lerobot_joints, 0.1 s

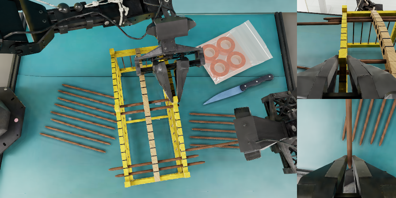R joints 17 -24 42 1 73 6, -60 -258 163, 0 0 -100, 99 15 0, 5. L joints 25 41 -23 -68 99 113, 24 -50 191, -94 -15 -30, -15 99 -1, 9. Camera -135 6 694, 29 1 -96, 0 -100 -1
{"right_j1.pos": 16.7, "right_j2.pos": -24.4, "right_j3.pos": 41.9, "right_j4.pos": 0.8, "right_j5.pos": 72.6, "right_j6.pos": 6.1, "right_grip.pos": 7, "left_j1.pos": 24.6, "left_j2.pos": 41.3, "left_j3.pos": -23.3, "left_j4.pos": -68.2, "left_j5.pos": 98.8, "left_j6.pos": 113.4, "left_grip.pos": 14}

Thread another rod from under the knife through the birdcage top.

{"right_j1.pos": 16.3, "right_j2.pos": -23.3, "right_j3.pos": 41.0, "right_j4.pos": 1.1, "right_j5.pos": 72.3, "right_j6.pos": 5.7, "right_grip.pos": 0, "left_j1.pos": 24.4, "left_j2.pos": 41.9, "left_j3.pos": -23.0, "left_j4.pos": -66.7, "left_j5.pos": 98.0, "left_j6.pos": 114.1, "left_grip.pos": 0}
